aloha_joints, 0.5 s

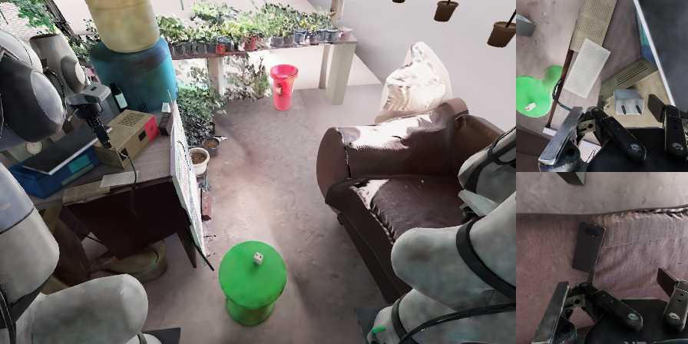R joints -39 -2 -17 -160 -4 158 30, 219 -640 417, -1 -1 -100, 99 14 -1, 88. L joints 16 22 0 -98 0 120 71, 630 506 565, 0 0 -100, 82 57 0, 66. Camera -134 27 1126, 70 -5 -71, -10 -100 -3
[0.280, 0.380, -0.005, -1.710, -0.007, 2.091, 1.243, 0.75, -0.674, -0.043, -0.289, -2.789, -0.066, 2.757, 0.528, 0.99]

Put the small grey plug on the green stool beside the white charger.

[0.281, 0.383, -0.005, -1.705, -0.007, 2.090, 1.239, 0.09, -0.674, -0.043, -0.289, -2.789, -0.066, 2.757, 0.528, 0.99]
